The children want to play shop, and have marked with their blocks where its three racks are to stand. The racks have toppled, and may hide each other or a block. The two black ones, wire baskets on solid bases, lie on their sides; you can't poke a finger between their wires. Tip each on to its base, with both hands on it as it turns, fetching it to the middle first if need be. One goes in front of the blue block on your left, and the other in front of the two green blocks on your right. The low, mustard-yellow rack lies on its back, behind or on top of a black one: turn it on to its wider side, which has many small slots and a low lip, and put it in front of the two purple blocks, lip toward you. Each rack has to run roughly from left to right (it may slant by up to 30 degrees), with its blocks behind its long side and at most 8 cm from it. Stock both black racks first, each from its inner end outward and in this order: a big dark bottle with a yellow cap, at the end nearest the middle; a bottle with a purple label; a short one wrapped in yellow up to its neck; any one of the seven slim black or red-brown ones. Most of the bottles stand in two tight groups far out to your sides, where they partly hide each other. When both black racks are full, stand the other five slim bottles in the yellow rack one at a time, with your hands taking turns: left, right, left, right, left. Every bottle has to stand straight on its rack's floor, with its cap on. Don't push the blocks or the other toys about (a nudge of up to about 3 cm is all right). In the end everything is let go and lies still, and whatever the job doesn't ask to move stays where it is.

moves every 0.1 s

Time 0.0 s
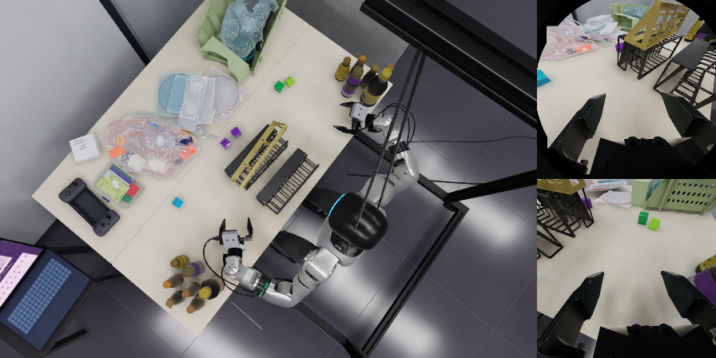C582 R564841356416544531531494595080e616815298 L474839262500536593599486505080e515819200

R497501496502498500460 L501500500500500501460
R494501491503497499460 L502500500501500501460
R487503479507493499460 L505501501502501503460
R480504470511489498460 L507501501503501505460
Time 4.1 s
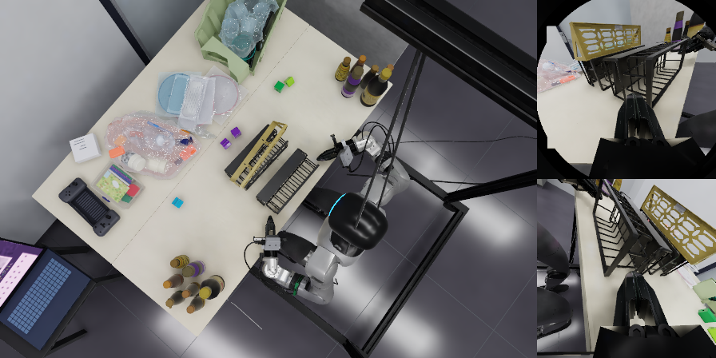C582 R544843315408524468460444573000e611822294 L503844266499504600599513501000e544828201

R489502489 L508500513500501499500
R491501489500498499500 L509501511500503499500
R494501489500497500500 L510501509500503500500
R495500490500497500500 L510500509501504500500
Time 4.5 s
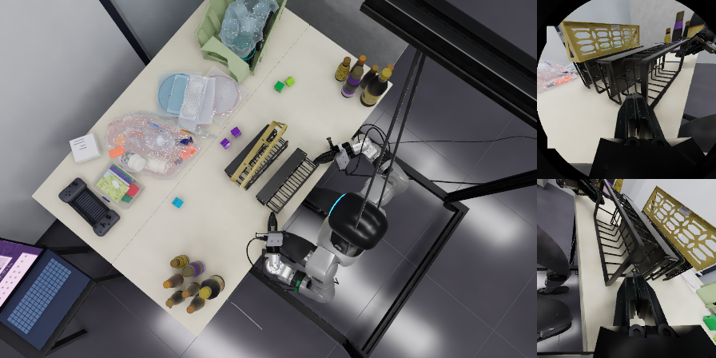C582 R542843312408524468460445573000e610823293 L505844269499504600599512501000e545828202

R495500489501496500500 L511499508501505500500
R495500488501496501500 L513499508501506500500
R496499488501495501500 L513499508501506500500
R497499488501495501500 L514498507501507500500
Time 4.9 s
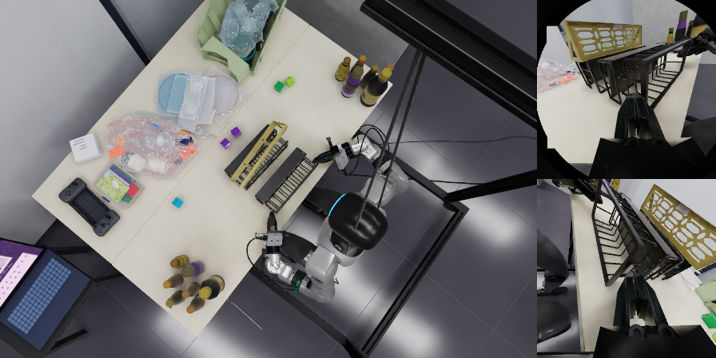C582 R541843313408524470461445574000e610823293 L504844269497504600599512503000e545828202

R496496486499494498500 L513496505498507497500
R494494484496494496500 L511493503496507494500
R491488479491494492500 L508487499493508489500
R488483476487494489500 L505483496491508484500
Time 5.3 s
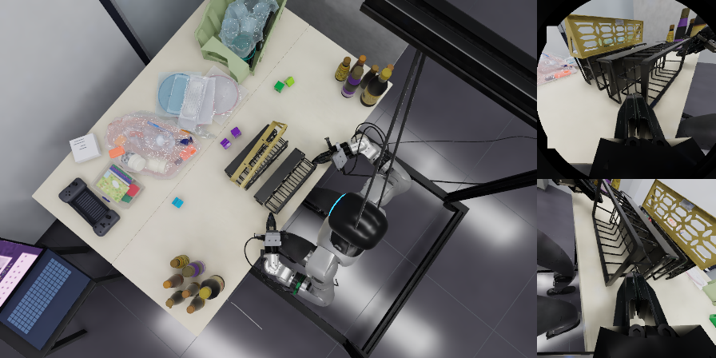C582 R540842311410530468457453577000e612821294 L503843268499513599600505501000e543826199

R487480474485493487500 L504479495490507482500
R487478474484494487500 L504477495490507480500
R487479474483494488500 L505478495490506480500
R488480474483494488500 L505480496490507480500
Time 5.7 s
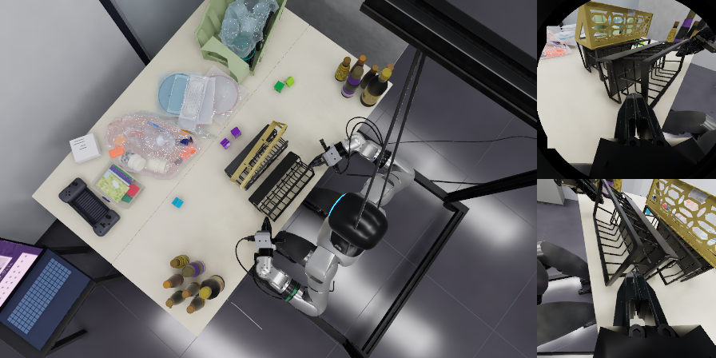C582 R536837307417541461449477583000e613817300 L500838263503529596599484502000e535821193

R489482475483494488500 L506482497490507480500
R490484474483493487500 L507483497491507480500
R490484474483493487500 L508484496491507479500
R491485474482492487500 L509484495491508479500
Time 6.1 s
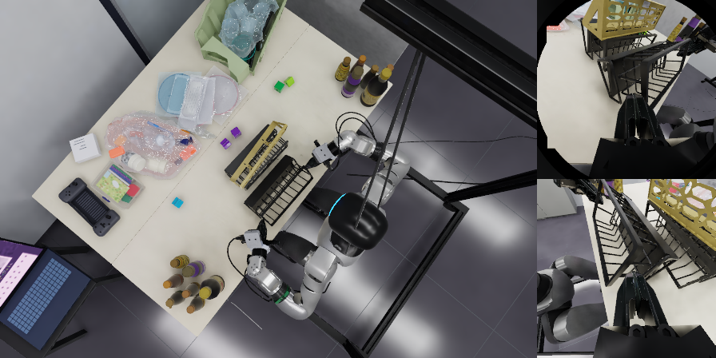C582 R533834304426549453447501585000e608814308 L497835260510544589594466506000e524816192

R492485472482492488500 L509484495491508477500
R493485472481492488500 L509484495491507477500
R492486472481492487500 L508486495491507476500
R491488473481492487500 L507487495492506476500
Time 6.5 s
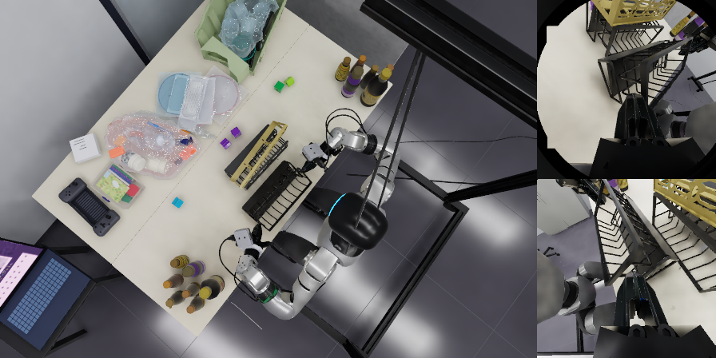C582 R530832300437554444449526582000e599812316 L494833256520557580586451514000e513809194

R490490474481493487500 L506488496493506475500
R490491474481493487500 L506489496493506474500
R488492477482493488500 L505490500495505476500
R487492480483493490500 L505492503496505477500
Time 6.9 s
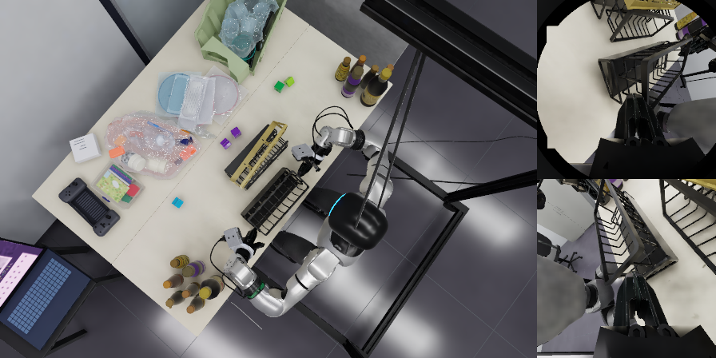C582 R527832297449555435456549576000e589811320 L491833253532564570575438523000e505801197

R485495486486494494500 L503494512500505482500
R485496490488493498500 L504496516502505485500
R488496491491494501500 L507496516505504488500e490497513
R488496491494494504500 L508496516506504490500e493499511
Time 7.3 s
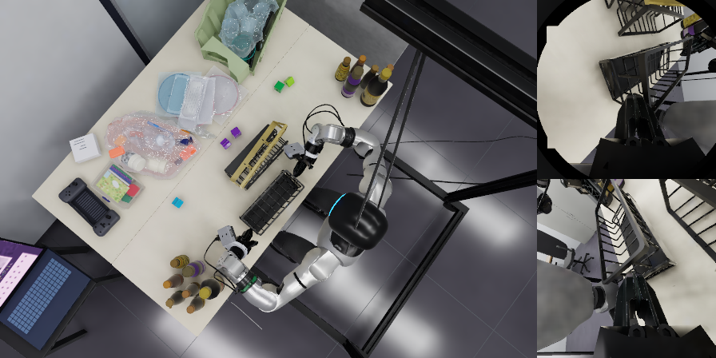C582 R524834296455552428459560569000e583811321 L488835252536568564570435530000e501798201

R500500500500500500500 L500500500500500500500
R500500500500500500500 L500500500500500500500
R499497495 L502499498
R497497498 L495495505
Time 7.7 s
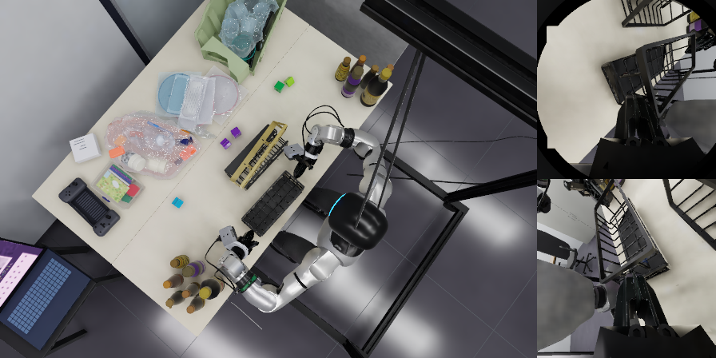C582 R525834296455552427460561568000e583811321 L489837251537569562569435531000e501798201

R497497498 L497494505503500501500
R497497498 L497494505503499501500e499505503
R497497498 L497493505503499501500e499505503
R497497499 L498493504503500500500
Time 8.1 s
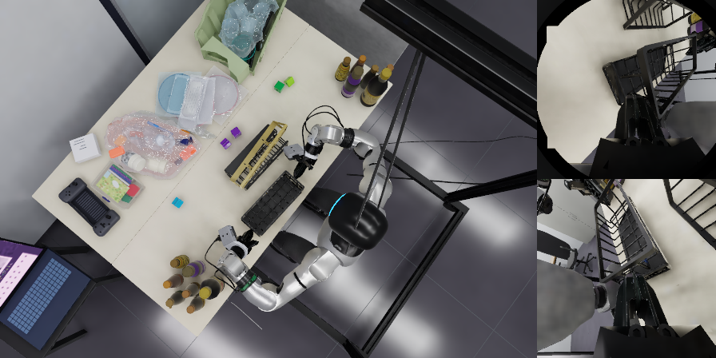C582 R525835296456552427460562568000e583811321 L488837252536569562570436532000e501799202

R497496499 L499494503
R497496499 L499495503
R497496499 L500496502
R497496499 L500496502
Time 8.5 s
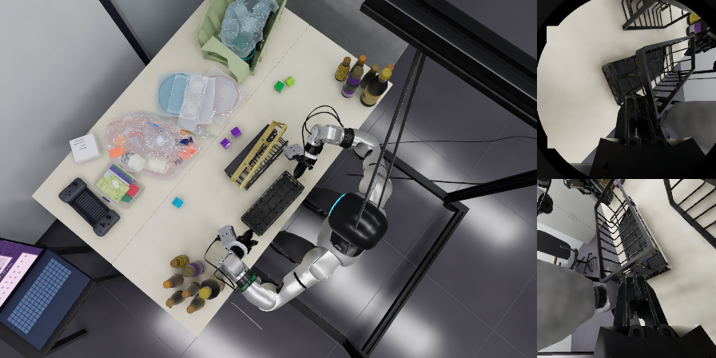C582 R525835296456552427460562568000e583811321 L488837252536569563569435531000e501799202

R497496499 L500496502
R498496500 L499496500
R500496501 L498496499
R500496501 L495495497
R499496501 L493495494
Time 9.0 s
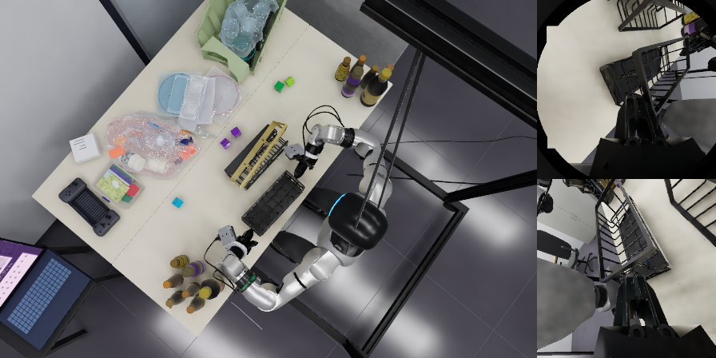C582 R525835296456551426460562567000e584811321 L488835252539566564568433528000e500798202

R500495503 L487489494498500505534
R502493506 L482483495495502510534
R504490512505499502540 L481475502493505514524
R505488516509498502540 L483473507490506516506
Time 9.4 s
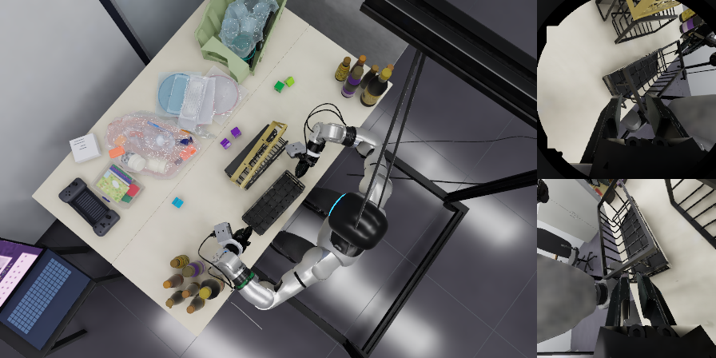C582 R527833298457552427458561568020e585809322 L484827254536571561578441523032e498792205

R503487519516496502534 L483474508488506519500
R501488519520495502515 L484474508487506519500e491468519
R500489519523494502505 L485476509487507516500e493467522
R500490519523495501500 L488479510487508513500
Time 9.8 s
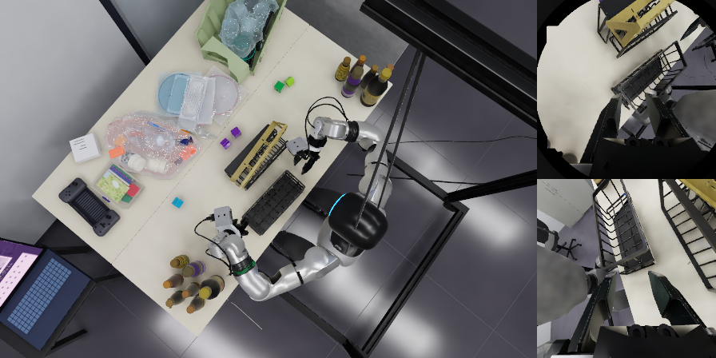C582 R528828303460566437451543576044e584801325 L481814261527583549591462515033e494780213

R500491520523495501500 L491486512487511507500
R500491520523495501500 L493487515488513504500
R499490521524495502500 L494487517488514502500
R499489521524495502500 L497487516489515500500
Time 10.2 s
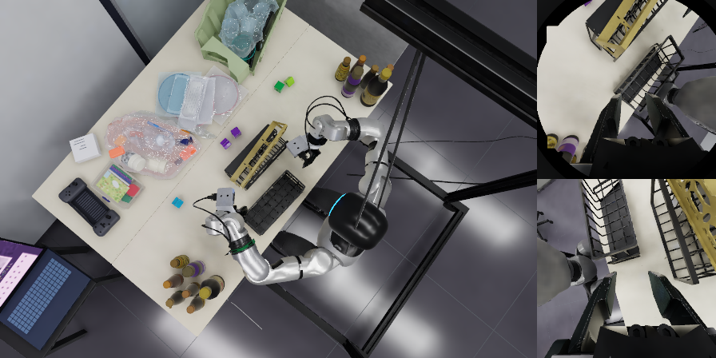C582 R528825309464581453445522580044e584793327 L481807269531590532595468498033e494769226

R499489522524495502500 L502496511490514502500
R499489523523495502500 L503501504491512505500
R498488523523495503500 L509510497492512510500
R497487523524495503500 L516511497493515514500
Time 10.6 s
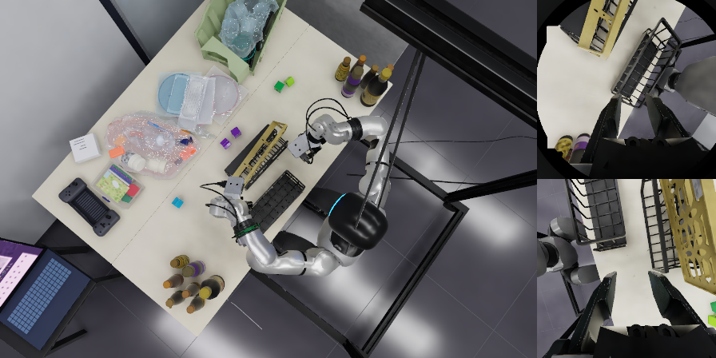C582 R528821316465590473438500578044e583787328 L486808270532593515594470483033e498761233

R493485524524495501500 L520513495494515516500
R490484525524494500500 L521513496495516517500e508486495
R486482527523494498500 L521512497495516517500e509487499
R484482529523494497500e485475497 L521514496494515516500
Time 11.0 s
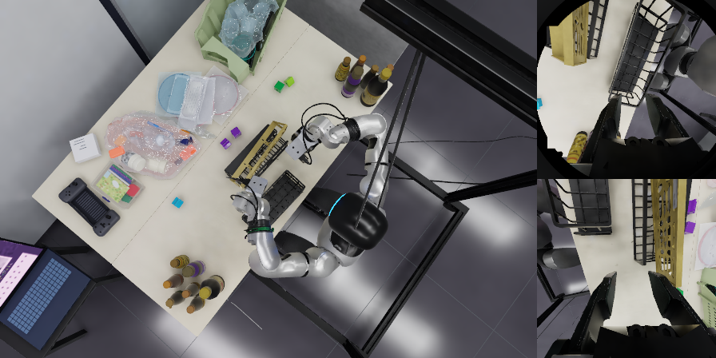C582 R525816322468595494429481568044e580780327 L495813268519598502592483464033e500757232

R483481530522495497500e484475495 L520516495494515516500
R484483529521495497500 L520512497495516517500
R483487520517496497500 L519511498496516517500
R482487512515497499500 L519511499496516517500
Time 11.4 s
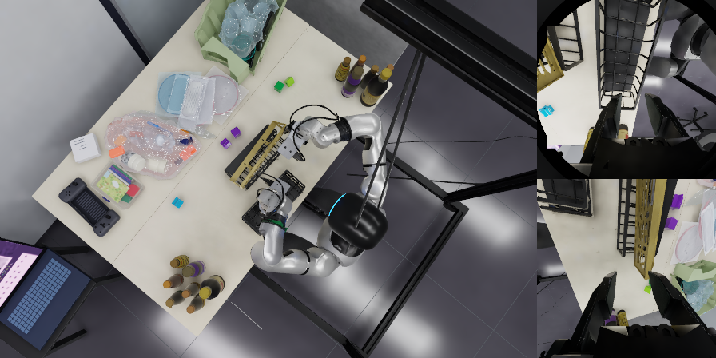C582 R520811328473596511422471555044e573773326 L504818266502600491584494446033e502756236

R481489501510500501500 L517512500497514515500
R480491493506502502500e481487492 L517513500497513514500
R479492488503503503500e480486490 L510511501499509511500
R481493486501504503500 L505508501500505508500e511494514
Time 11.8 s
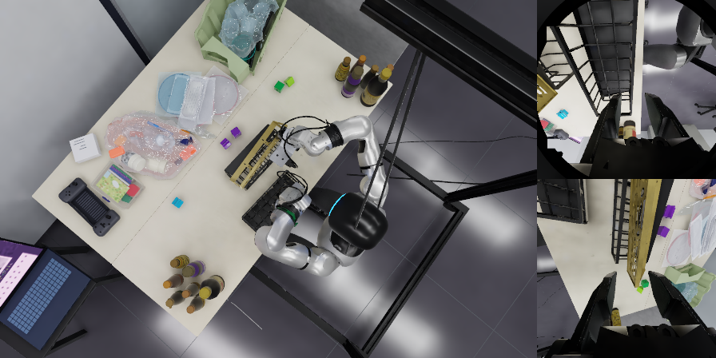C582 R513810323474595516420469551044e566769323 L511823265487598487574500433033e504757244

R482496487501504502500 L499504503501501505500e510492505
R482493490501504503500 L496502504501500503500
R485492494502503504500 L494501504
R487493497502503504500 L494499505503499502500
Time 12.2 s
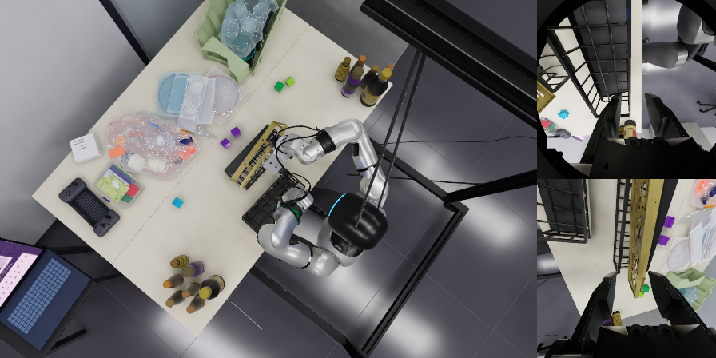C582 R509811318475596516420470552044e560769320 L512824264486598486573500432033e506755246

R487494497502503504500 L494498506503499503500
R487494498502503504500 L494498506503499503500e505495499
R488493500502503504500e494493494 L494498505502499502500e505494499
R489492501502502504500e496492494 L497499503
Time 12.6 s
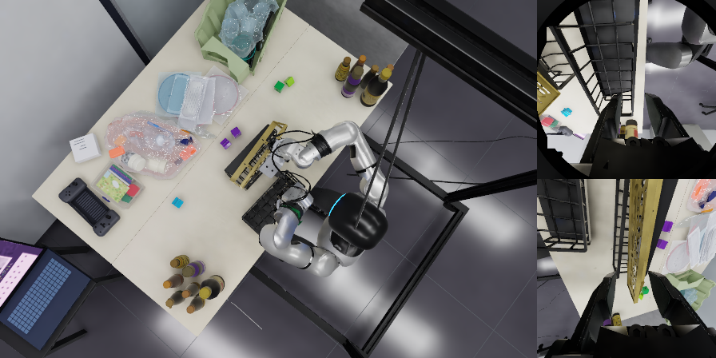C582 R507812316475595517421470553044e557769319 L511824266484598487573503432033e507754245

R490495501501502504500 L498500502
R490498501501502503500 L499500502
R492496502502502504500
R493494503502502504500
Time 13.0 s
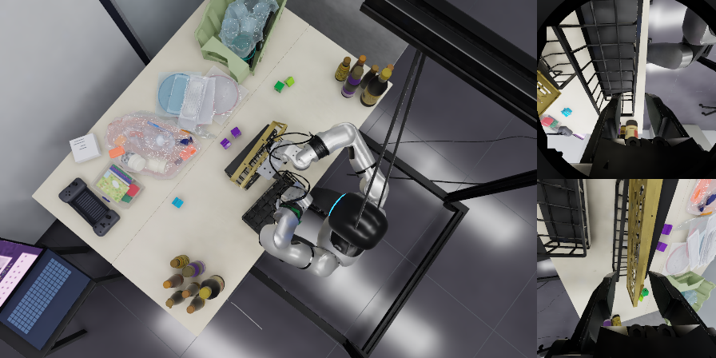C582 R505813315475595516421470553044e555768317 L510824266484598488574503432033e507754245

R495493504502502504500
R495493504502501503500
R495493504502501503500
R495493504502501503500
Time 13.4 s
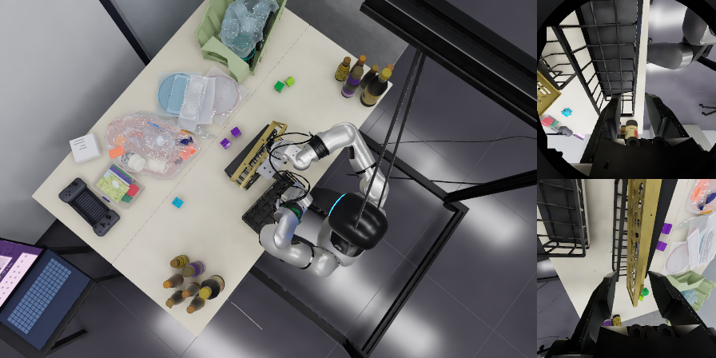C582 R505813315474595517421469554044e555768317 L510824266484598488574503432033e507754246

R496493503502501503500
R497495502
R498496501
R498497500
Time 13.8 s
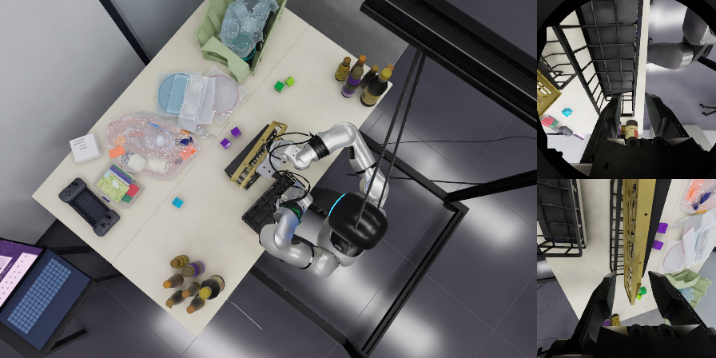C582 R504811316473594518422467553044e555768317 L510824266484598488573503432033e508754246

hold
hold
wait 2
R499507503 L501506500
R498515506500501500500 L502512500498500500500
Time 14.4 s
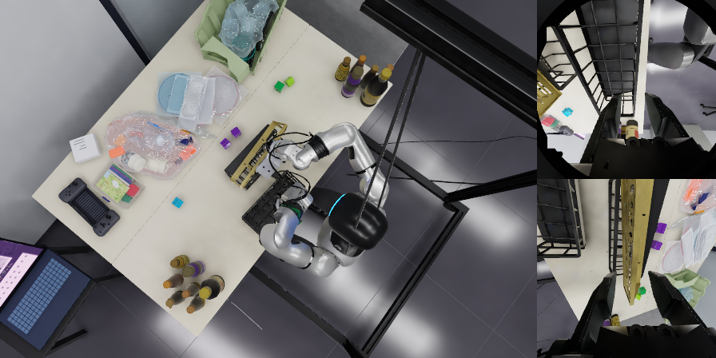C582 R504812316472594519423467554044e555769317 L510825266484598488573504432033e507754246

R495524508 L502521500497500499500
R493528509 L502526500497499498500
R493525508 L501524500
R493521506 L500519500
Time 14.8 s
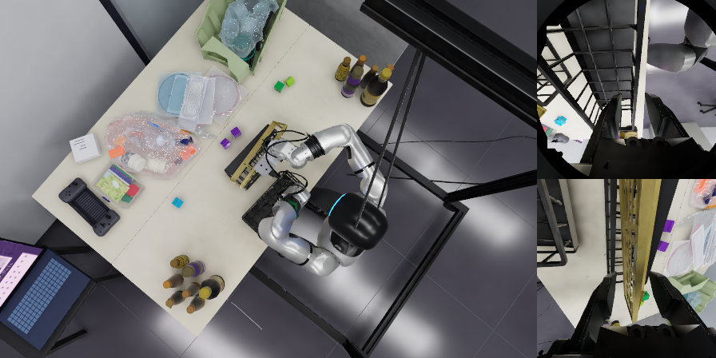C582 R502821319473594519423467555044e554775319 L511833266485598484573500432033e506759251

R495515504 L500513500
R497511503 L500510499
R501506500500501500479 L500505499500500499467
R505505496500501499479 L500503499500500499467
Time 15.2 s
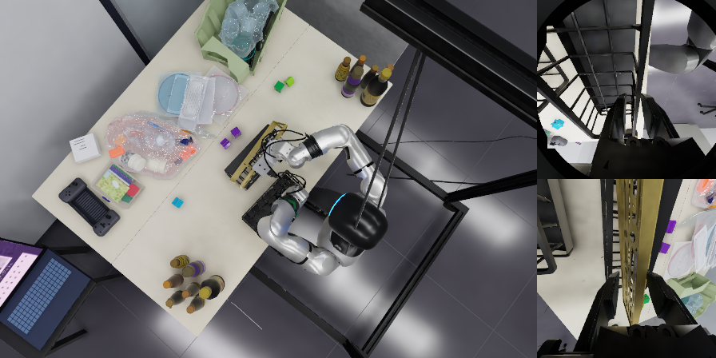C582 R501824320472594519423466555031e553777319 L511836266486598485574500432010e506761252

R508501494500500499464 L501501499500500499481
R510498492499499499474
R510498492499500499488 Le496506500
R509496492499500500490 Le496506500
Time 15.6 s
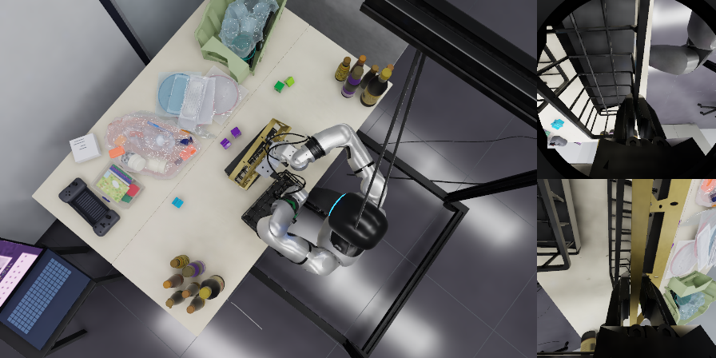C582 R504824318473594519423467555010e554776319 L511836266486598485574500432002e505761252

R506497495499500500490 L501497499
R503498497499499500490 L501493499
R501495498 L501489499
R501490498 L499487501
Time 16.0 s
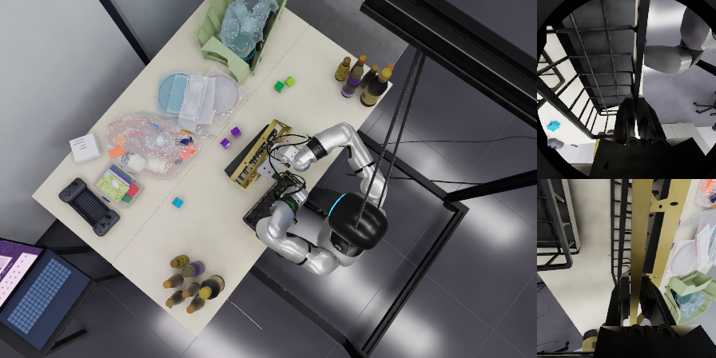C582 R505822317473594519423467555010e555776319 L512834265489598483574497433002e505761251

R501490499 L497490502
R501491499 L497494502
R502493500 L498496502
R502496500 L497496502
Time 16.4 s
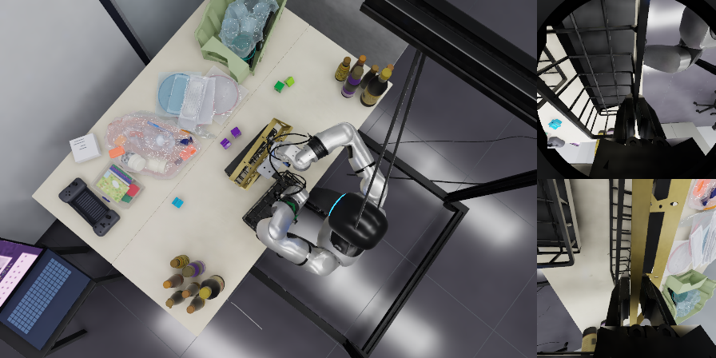C582 R504819317472594519423466555010e555773319 L512833265489598483574497433002e505760250

R502499500 L497497502
L497497502
L498498502
L498498501
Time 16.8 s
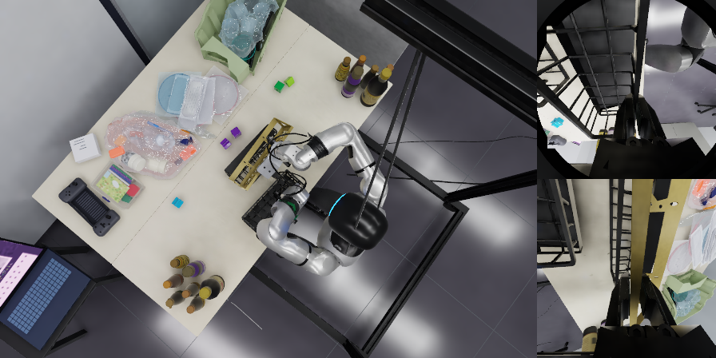C582 R505818317472594519423467555010e555773319 L512832266487598484574498433002e505760250

R501501500
hold
hold
hold
R507500503 L495500497
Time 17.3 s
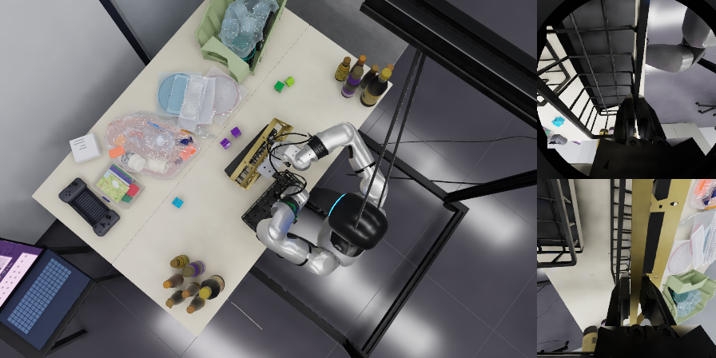C582 R505818317473594518423467555010e556773319 L511832266487598484574499432002e505760249

R512500507500501499490 L489500493
R523501512499501498490 L478501486499499501499
R531502514497501497490 L471502479498498501499
R532502513497501497490 L472503479
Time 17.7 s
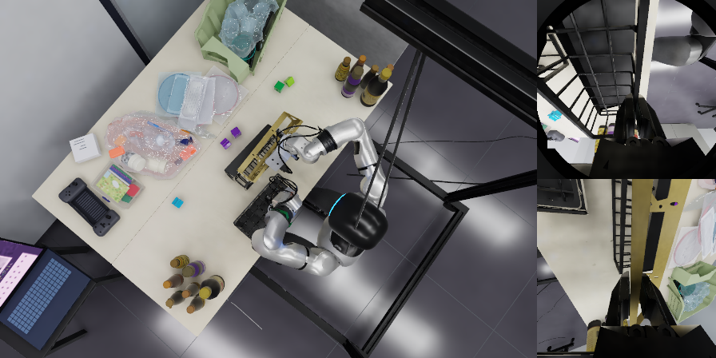C582 R514818323475595518425469558010e564772323 L503831261486598485576501435002e501760242

R531502510497499497490 L471503479499499500499
R531501512497499497490 L470504479
R534502514496500496490 L466503477499499500499
R534502514496499496490 L466502479499500501499
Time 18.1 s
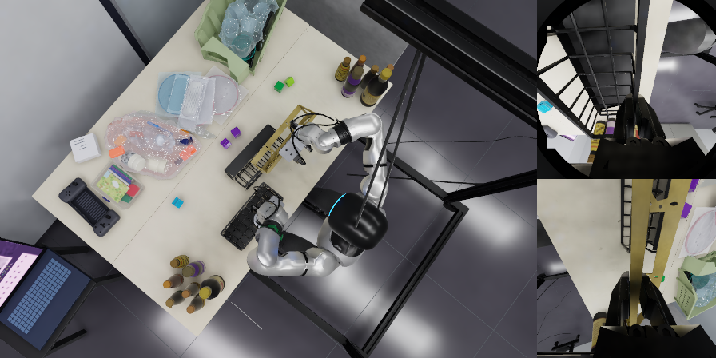C582 R525817329478596516426473561010e576771325 L492832254487598484578501437002e498760231

R536503514496499496490 L465502480499500501499
R535503515496499496490 L465502480499500501499
R533508509496499496490 L461501487499499501499
R532512505496499495490 L459499493
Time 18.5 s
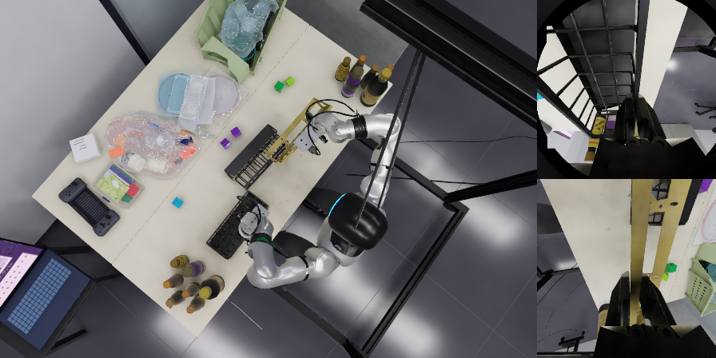C582 R538818335481597513426478563010e588771325 L480832248487598484579501439002e498762224

R529514502497500495490 L460499498499499501499e494513496
R524520494497500496490 L460498501e492515501
R520527486496500496490 L458496507500498501499
R520531481496501496490 L456493514
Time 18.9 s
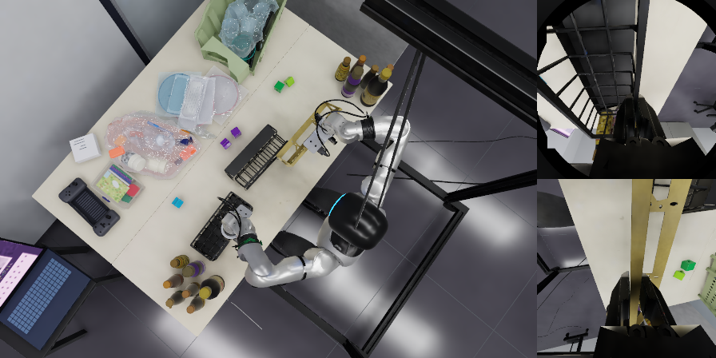C582 R546824333485598510426483564010e595772323 L466833247488598482581500441002e495766225

R519533480496502496490 L457494513502499502499
R520535479496502495490 L458495511
R519534479496502495490 L460494511501498501499
R517531482497502496490 L466497509
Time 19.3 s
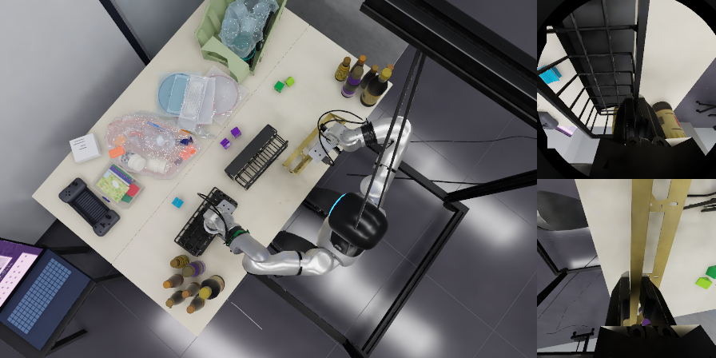C582 R552835327489599507427487567010e596774323 L453833251488598482582500442002e493772233

R513528485497501497490 L475498507502499502499
R511524488497501497490 L481500504502499501499
R508517492498501497490 L488499503
R506512494 L492500502
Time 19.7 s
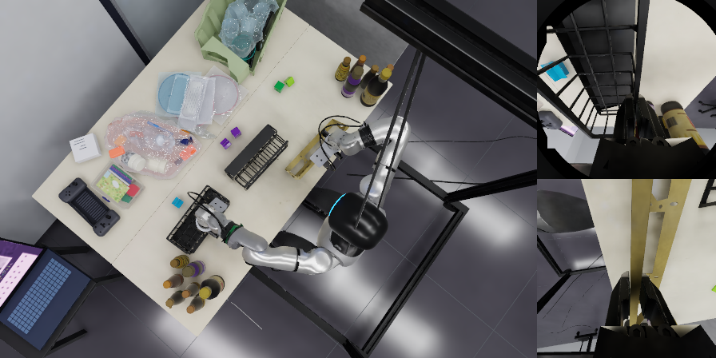C582 R554841325491599506428489568010e595776324 L448834252487598482582500442002e493779238

R506511495 L496501501
R506511496 L498504501
R505510496 L498505502
R504509496 L498503502
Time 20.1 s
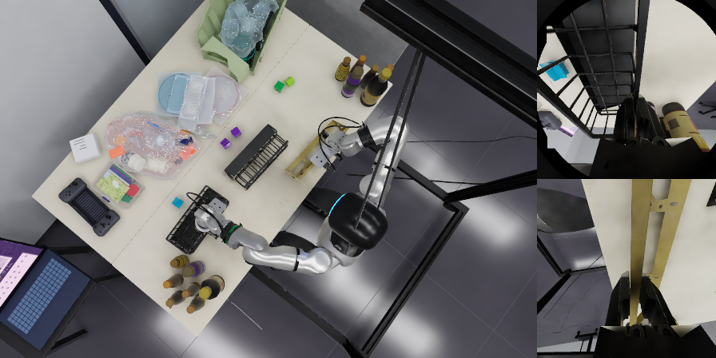C582 R555844324491599506428490568010e595776325 L447835252487598483582501443002e493780238

R504509497 L499502501
R505508497 L499501500501500501523
R505506497 L499501500501500501523
R504504497 L501501500500500500516
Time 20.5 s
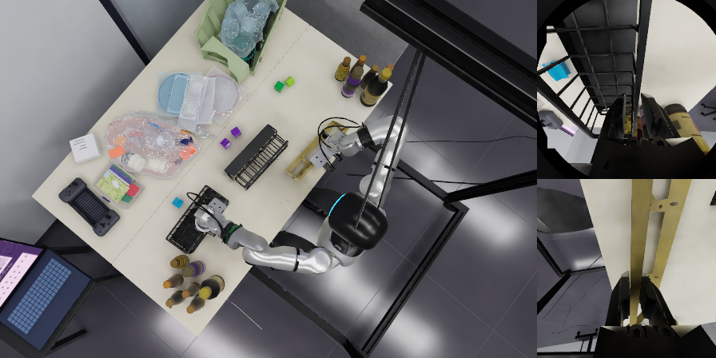C582 R555845324491599506428490568010e594777325 L447836253486598484582502443022e493780238

R504504497
R504504497
R504504496
R503503497
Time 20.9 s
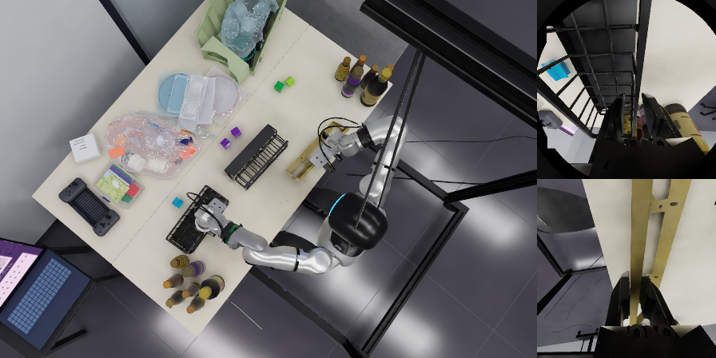C582 R555845324492600505428491568010e594777325 L447836253486598484582502443023e493780238

R501503499499500500529
R500504501499500500529
R497503503499500500522
R496501505500500500505
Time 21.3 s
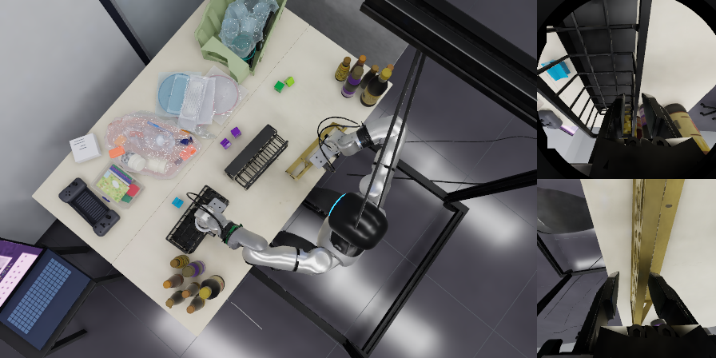C582 R555846324492600504428491569037e594778325 L447836253486598484582502443023e493780238

R497500503
R498500502
hold
hold
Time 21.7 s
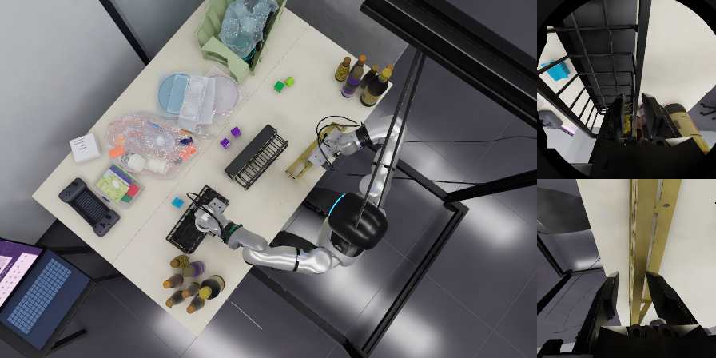C582 R554847325492600504428491569037e594778325 L447836253486598484582502443023e493779238

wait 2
R500497500 L500496500501500501500
R500494500 L500491500502499503500
R501487499 L501481500506499507500
R502481498 L501474499508499510500
